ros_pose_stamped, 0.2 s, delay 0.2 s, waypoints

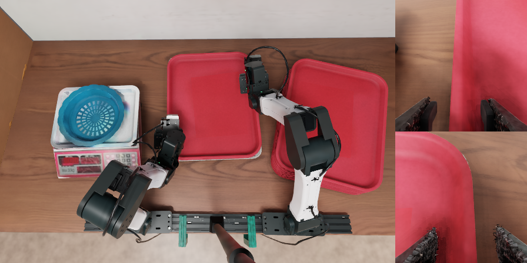R 545 -146 53, 75 -9 -65, 4 -98 18, 43. L 335 174 52, 84 13 -53, 4 -98 -18, 35. Camera 32 45 916, 31 2 -95, 1 -100 -2
right_pose: {position: {x: 0.5449, y: -0.1459, z: 0.0532}, orientation: {x: 0.907, y: 0.054, z: 0.411, w: 0.074}}
right_gripper: {position: 0.0429}
left_pose: {position: {x: 0.3353, y: 0.1741, z: 0.0517}, orientation: {x: -0.875, y: 0.026, z: -0.475, w: 0.087}}
left_gripper: {position: 0.0354}

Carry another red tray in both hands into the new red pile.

right_pose: {position: {x: 0.5439, y: -0.1458, z: 0.0511}, orientation: {x: 0.908, y: 0.055, z: 0.409, w: 0.075}}
right_gripper: {position: 0.0000}
left_pose: {position: {x: 0.3363, y: 0.1742, z: 0.0533}, orientation: {x: -0.874, y: 0.025, z: -0.477, w: 0.087}}
left_gripper: {position: 0.0000}
